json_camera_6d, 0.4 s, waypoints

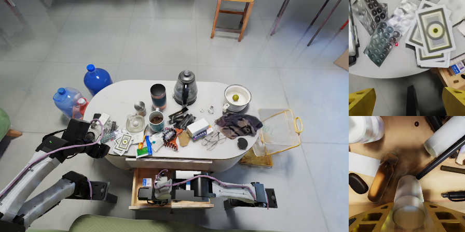R -64 447 1020, 2 44 90, 100 -3 -1, 26. L -336 132 833, 20 13 97, 89 40 -23, 66. Camera 901, -1 -50 -87
{"right": {"position": [-0.064, 0.447, 1.020], "rotation": [-0.026, -0.896, 0.443, 0.999, -0.033, -0.009], "gripper": 0.026}, "left": {"position": [-0.336, 0.132, 0.833], "rotation": [0.415, -0.909, 0.038, 0.888, 0.395, -0.234], "gripper": 0.066}}

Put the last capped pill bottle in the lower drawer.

{"right": {"position": [-0.063, 0.446, 1.021], "rotation": [-0.024, -0.900, 0.435, 1.000, -0.030, -0.008], "gripper": 0.020}, "left": {"position": [-0.336, 0.132, 0.833], "rotation": [0.415, -0.909, 0.037, 0.888, 0.395, -0.234], "gripper": 0.066}}
